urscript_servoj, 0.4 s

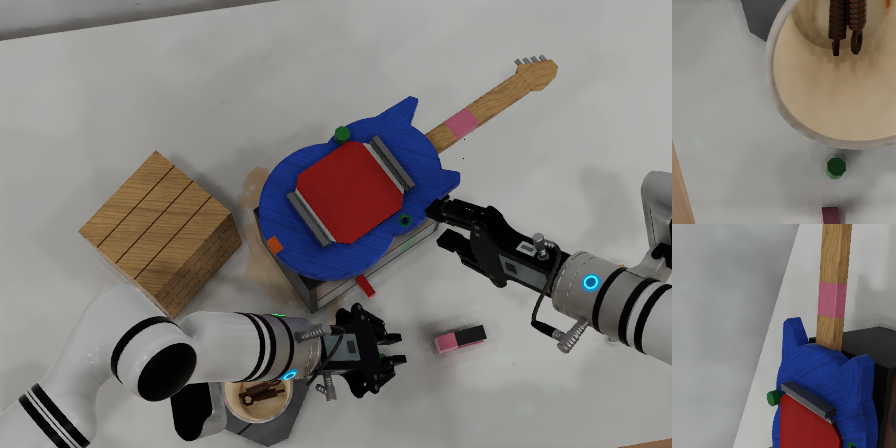R joints 58 64 -36 119 115 65 -114, 329 -144 192, 64 55 -53, -50 -22 -84, 35. L joints -37 -108 134 84 -65 -53 -139, 243 -74 82, -2 -62 -78, 100 -3 0, 16. Camera 109 15 1037, 28 -6 -96, -22 -97 0
servoj([1.0110, 1.1086, -0.6350, 2.0720, 2.0155, 1.1382, -1.9875]) # right
rq_move(109) # right
servoj([-0.6539, -1.8899, 2.3368, 1.4717, -1.1294, -0.9333, -2.4191]) # left
rq_move(191) # left

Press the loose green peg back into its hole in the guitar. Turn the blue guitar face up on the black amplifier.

servoj([0.5338, 1.5601, -0.5672, 1.5987, 1.7830, 1.5214, -2.1497]) # right
rq_move(107) # right
servoj([-0.6549, -1.8895, 2.3350, 1.4760, -1.1302, -0.9277, -2.4189]) # left
